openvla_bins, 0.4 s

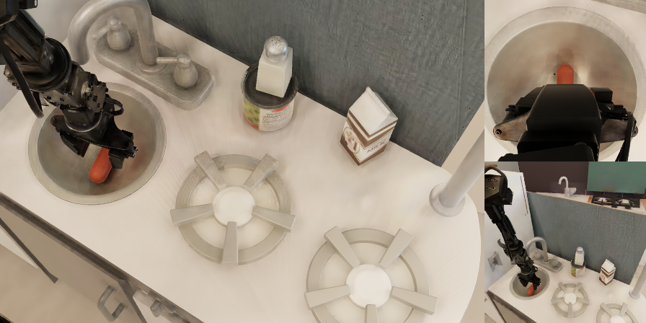R -170 -13 825, 2 37 93, 94 31 -14, 44. Camera 724, 0 -43 -90

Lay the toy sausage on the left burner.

128 132 137 128 128 128 202
